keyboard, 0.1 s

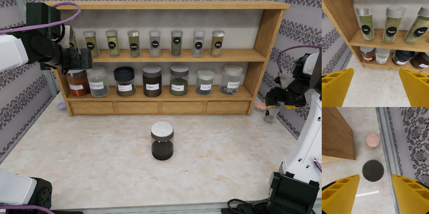R 491 432 643, 7 87 49, 99 -1 -13, 67. L -296 223 590, -12 48 87, 99 1 14, 92. Camera 530, 0 57 82, 100 0 0

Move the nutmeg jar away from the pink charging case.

R> a1 f12 k1 j1 x1
